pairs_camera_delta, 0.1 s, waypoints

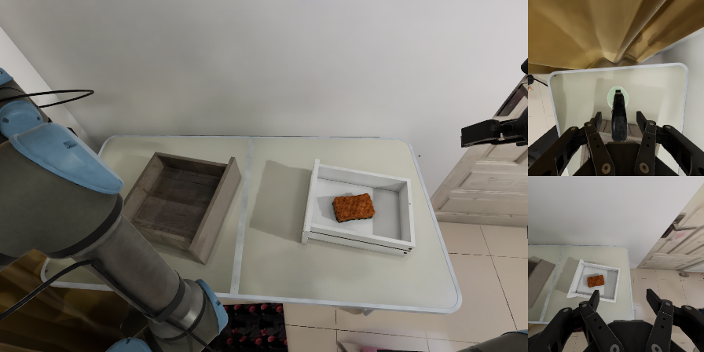R 401 -62 520, 8 7 99, 100 -1 -8, 88. L -568 -27 881, 7 57 82, 12 -82 57, 70. Camera 853, -7 -57 -82

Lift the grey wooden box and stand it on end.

L: position x=-2 y=-34 z=-48 grip=-1
